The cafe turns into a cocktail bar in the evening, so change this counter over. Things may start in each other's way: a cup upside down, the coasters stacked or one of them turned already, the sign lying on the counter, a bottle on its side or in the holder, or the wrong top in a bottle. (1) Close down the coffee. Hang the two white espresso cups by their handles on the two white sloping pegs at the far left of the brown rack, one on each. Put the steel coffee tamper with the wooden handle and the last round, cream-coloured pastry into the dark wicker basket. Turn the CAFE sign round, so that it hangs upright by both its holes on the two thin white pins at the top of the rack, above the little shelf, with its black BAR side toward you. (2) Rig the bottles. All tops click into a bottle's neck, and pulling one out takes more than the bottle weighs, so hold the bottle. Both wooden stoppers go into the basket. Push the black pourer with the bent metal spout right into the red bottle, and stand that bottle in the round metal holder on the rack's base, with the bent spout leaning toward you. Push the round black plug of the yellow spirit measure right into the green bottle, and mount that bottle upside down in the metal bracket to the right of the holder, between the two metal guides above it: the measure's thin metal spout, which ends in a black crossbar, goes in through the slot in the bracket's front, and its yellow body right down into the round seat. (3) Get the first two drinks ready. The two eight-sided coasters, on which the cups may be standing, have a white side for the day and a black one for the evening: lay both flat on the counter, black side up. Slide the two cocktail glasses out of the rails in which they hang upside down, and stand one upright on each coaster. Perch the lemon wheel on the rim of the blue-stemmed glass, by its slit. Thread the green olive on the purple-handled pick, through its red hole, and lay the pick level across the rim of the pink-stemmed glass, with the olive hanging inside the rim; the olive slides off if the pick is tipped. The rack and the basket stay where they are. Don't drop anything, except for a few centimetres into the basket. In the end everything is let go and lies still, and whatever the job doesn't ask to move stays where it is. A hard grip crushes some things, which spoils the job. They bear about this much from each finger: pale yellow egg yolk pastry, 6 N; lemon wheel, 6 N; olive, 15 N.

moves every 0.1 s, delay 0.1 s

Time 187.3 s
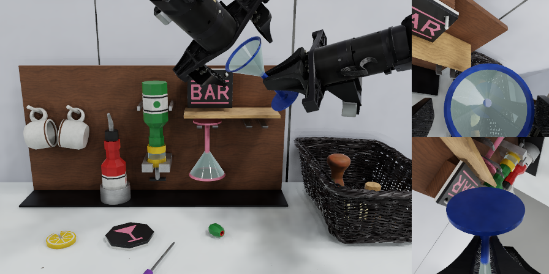C517 R524528418417531547475555420009 L516518414552549570571430497088

L501495501
L500495501
L500497501
hold
hold
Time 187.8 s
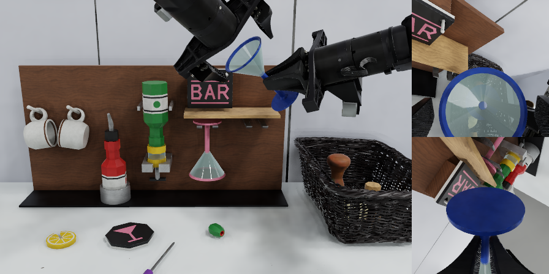C517 R524528418417531547475555420009 L517517415552548571571429496088

hold
hold
hold
hold
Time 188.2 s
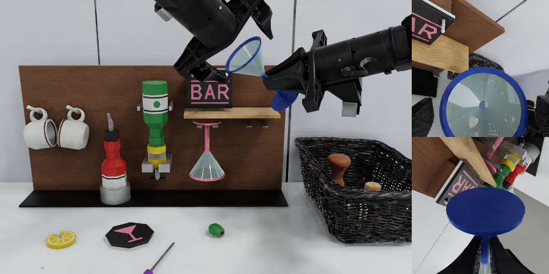C517 R524528418417531547475555420009 L517517415552549570571430496088

hold
L500500499500500500471
L500500499500500500471
L500500500500500500485
L500500500500500500489
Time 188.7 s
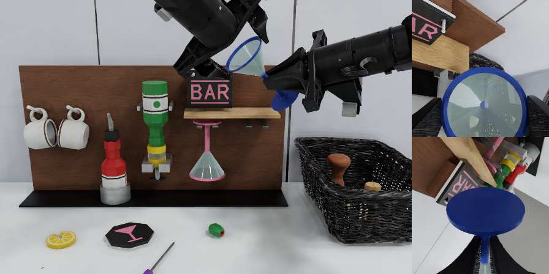C517 R524528418417531547475555420009 L517517415552549570571430496071

L500499500500500500489
L500499500500500500489
R499500500500500500520
R499500500500500500520
R499500500500500500514
hold
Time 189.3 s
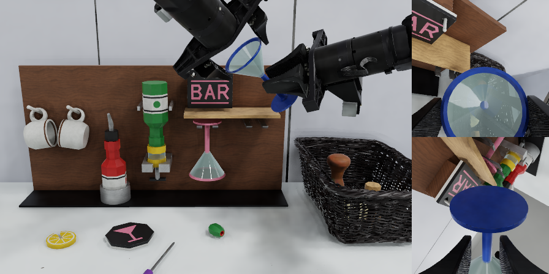C517 R524528418417531547475555420026 L517518415551549570572430497071

L500498500
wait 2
R508498495
R517495490
R526492485
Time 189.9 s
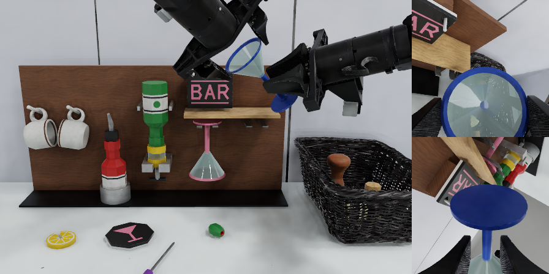C517 R525527418418531547475555420027 L517518415551550570572430497071

R531492483499500500500
R535497484497501501500 L506505494501504504490
R537503486494503502500 L512511487502507508490
R536511491493505502500 L518524475502514516490
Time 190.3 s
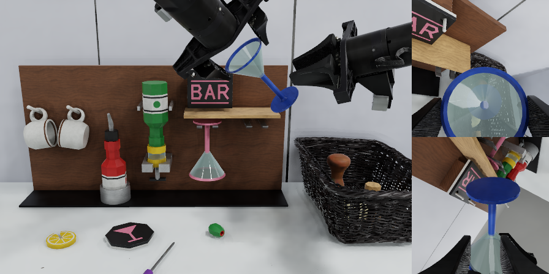C517 R536524414418530549472553420027 L517518415552550570573432495071

R534516495493505500500 L524537463501519522490
R541528497493508498500 L525545455502524526490
R550538498491510497500 L524548452502526528490
R551541497490511497500 L521548450502527528490
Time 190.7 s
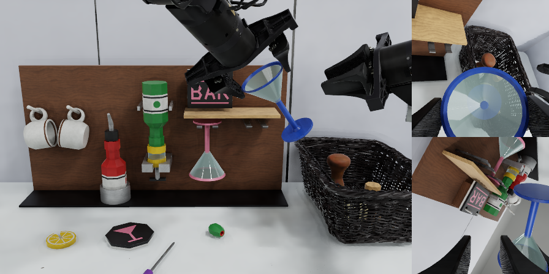C517 R549529412422533554464546419027 L524527404554558561583450475071

R547539497491511497500 L518547449502528527490
R534533497492509498500 L515547447502529526490
R524527497493507499500 L512547446501530526490
R514518498495504499500 L509545445501530525490
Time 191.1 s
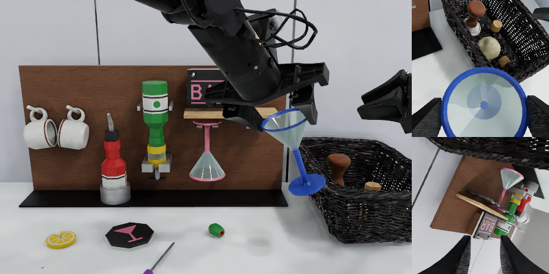C517 R562538411429538559454539420027 L530539388552571547581476446071

R508513499497502499500 L506543444501530524490
R505510500 L503538450501527521490
R504510500 L500535455500524518490
R503510500 L498529467499518514490
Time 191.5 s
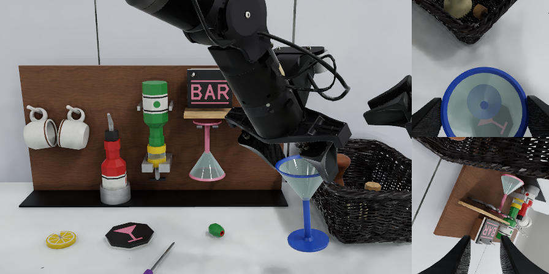C517 R564539411430539560453538421027 L533550372548582533562495422071

R504510500 L497526476499512510490
R503508500 L497524485498506506490
R502505500 L498523490498503504490
R501503500 L499517494498501502490
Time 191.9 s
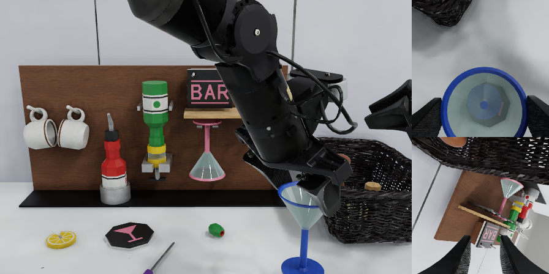C517 R565541411431540560452537420027 L532556366544586527551501414071

R500501499 L500511495
L500507495
L500506495
L500507495
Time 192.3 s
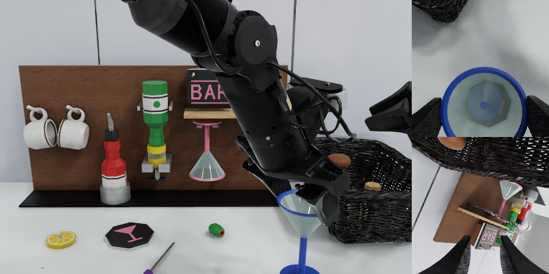C517 R565542411431541560452537420027 L532558366543586527551501414071

L500506495
L500504497
L500502498
hold
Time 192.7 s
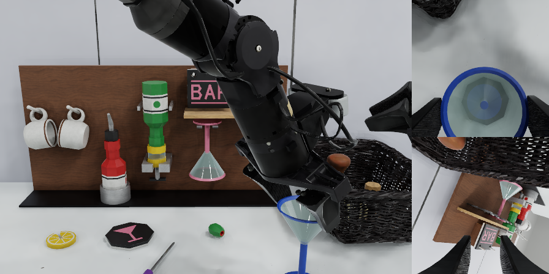C517 R565542411431541560452537420027 L532559365543587526551501414071

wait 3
L500507501
L500514501501500499490
L500512501
L500507501
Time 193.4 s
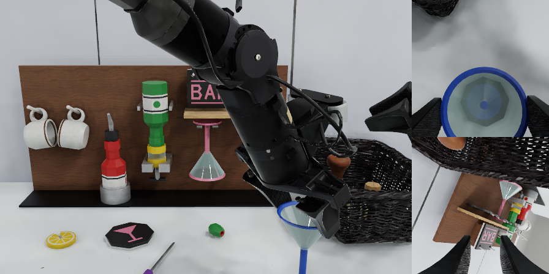C517 R565542411431541560452537420027 L532562365543586526551501414071

hold
hold
L499502500
L499502500
L499502500
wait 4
L499501500500500501517
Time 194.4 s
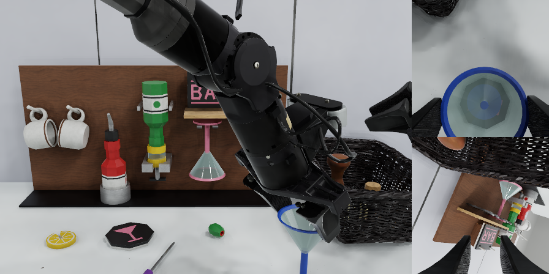C517 R565542411431541560452537420027 L532563365544586527551501414071

L499501500500500501517
L499501500500500500511
hold
L500497501
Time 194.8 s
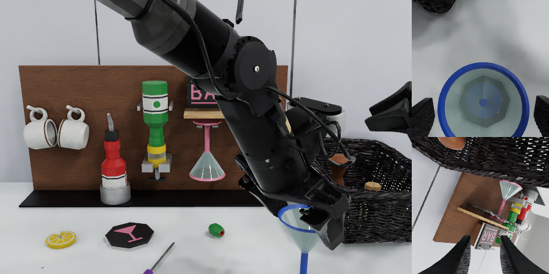C517 R565542411431541560452537420027 L532564365543586526551501414087

L501496501
L492497496
L483498491
L474498486
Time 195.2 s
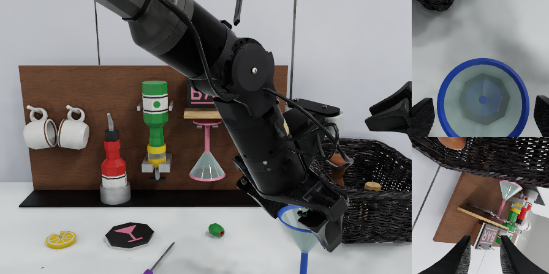C517 R565542411431541560452537420027 L530564364543586526551501414087

L471498484500499500500
L469499490499496498471
L467500498498492497471
L467502507498487494485
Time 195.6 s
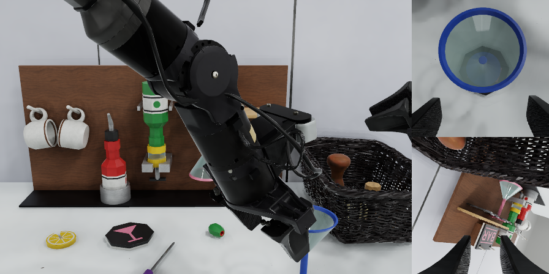C517 R565542411431541560452537420027 L520565359542587526552500415067

L467504514497483493500
L467506515497478489500
L465508513496474486500
L463509512498471484500
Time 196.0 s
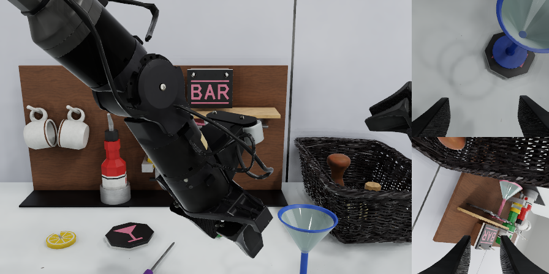C517 R565542411431541560452537420027 L508567362543585532567493426059

L462509512500469485500
L463509515504470488500
L464508517506471491500
L462507522508472495500
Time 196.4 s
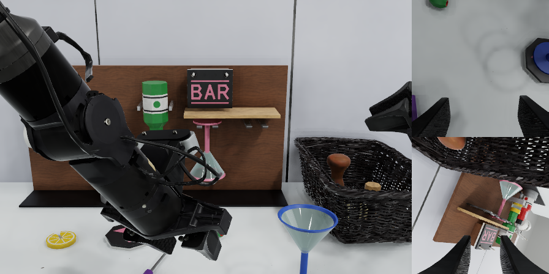C517 R565542411431541560452537420027 L496572365542578546586482452059

L460507525509473497500
L460508526509475500500
L460510527508476501500
L458510529508475503500
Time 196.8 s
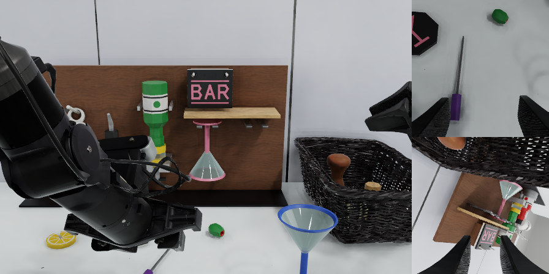C517 R565542411431541560452537420027 L484574373528571564596483477059

L455510530508474505500
L448510532509472507500
L443508535509471508500
L442506534509471509500
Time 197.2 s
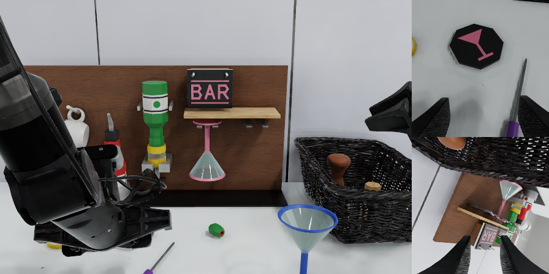C517 R565542411431541560452537420027 L469578382503566575599490505059

L442505531508471510500
L450506524505477508500
L459507519503482507500
L474508517502490504500
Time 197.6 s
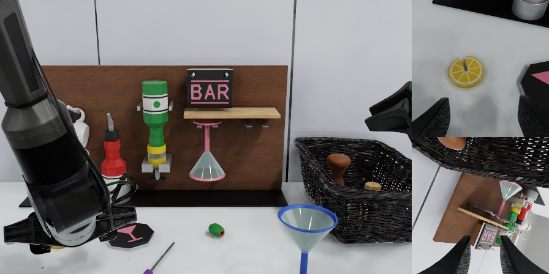C517 R565542411431541560452537420027 L450580391474559576594499534059

L485508516501495502500
L494505511
L499502507
L502500505
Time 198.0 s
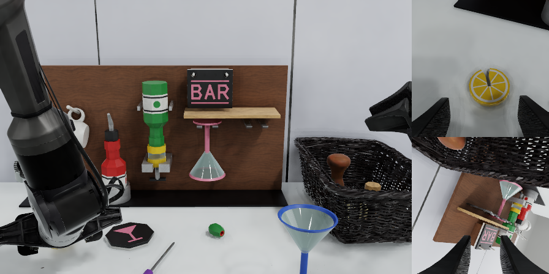C517 R565542411431541560452537420027 L444583395466558574591501541059

L502500504
L502500503
L502500503
L502500502
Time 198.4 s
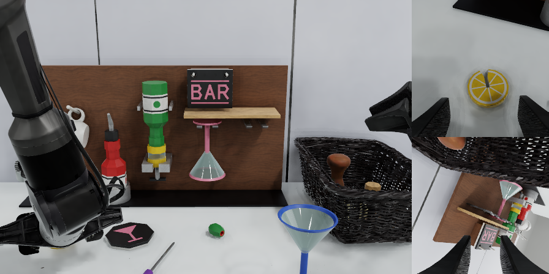C517 R565542411431541560452537420027 L445583395467558574591501540059

hold
hold
hold
L498504506
L495509512
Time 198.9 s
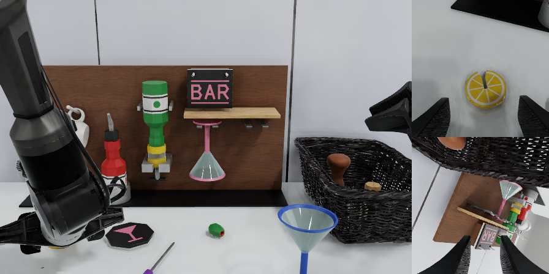C517 R565542411431541560452537420027 L445583396467558575592501540059

L494512516
L493513517
L495512515
L496511513
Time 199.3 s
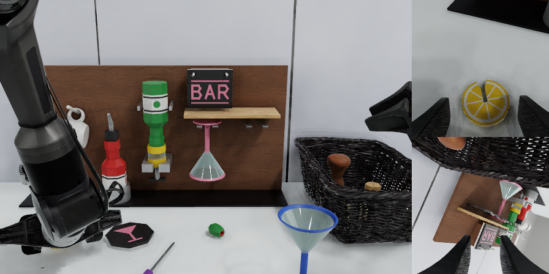C517 R565542411431541560452537420027 L443586401466557575592502540059

L498508507
L500505503
L501503500
L501502499
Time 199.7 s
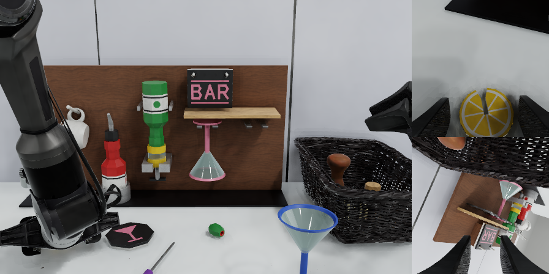C517 R565542411431541560452537420027 L441589404466557575592502540059

L501501499
L501501499
L501501499
hold
hold
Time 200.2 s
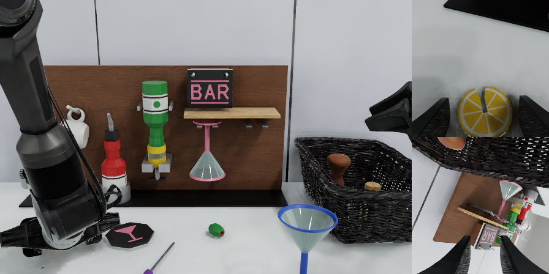C517 R565542411431541560452537420027 L442589404467558575592501540059

hold
hold
L500500500501500500487
L500500500501500500487
L500499500501500500494
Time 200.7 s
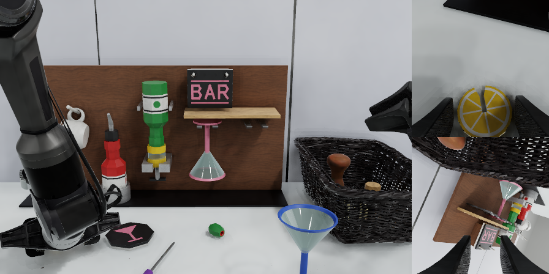C517 R565542411431541560452537420027 L442589404467558575592500540050

hold
hold
hold
hold
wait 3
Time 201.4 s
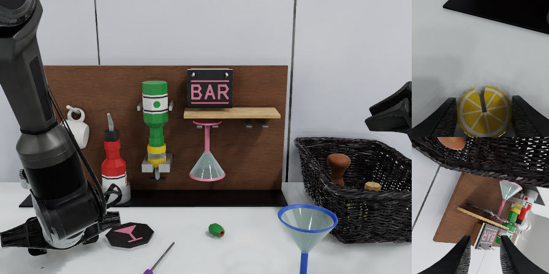C517 R565542411431541560452537420027 L442589404467557575592500540047

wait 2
L500490500
L500480500
L508475499498500493500
L517476498495501486500
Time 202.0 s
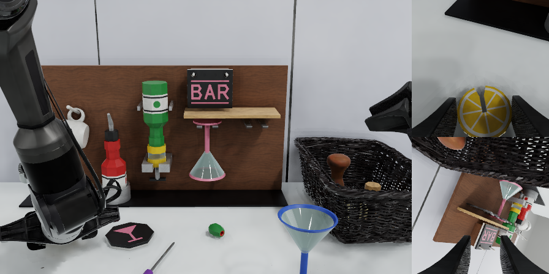C517 R565542411431541560452537420027 L442585404467557576592500540047

L531483494492502477500
L542487491491504471500
L554485487490505466500
L562480485490506464500
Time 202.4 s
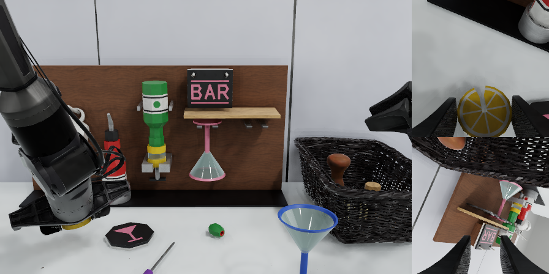C517 R565542411431541560452537420027 L451580402483568572590481539047

L567476481489507464500
L569473479489508465500
L571470474488510467500
L571467471488511468500
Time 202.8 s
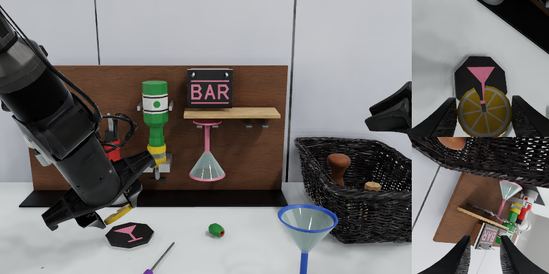C517 R565542411431541560452537420027 L470574396514577563580454538047

L570465468487513470500
L568464465486513471500
L565464461485514474500
L562464458486516476500
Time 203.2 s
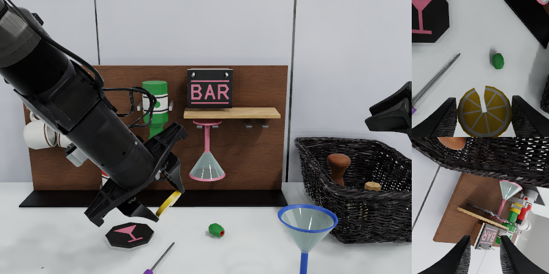C517 R565542411431541560452537420027 L489565386544575549566436539047

L558467456485516478500
L554469456485516480500
L547472459485514482500
L542475461486513484500
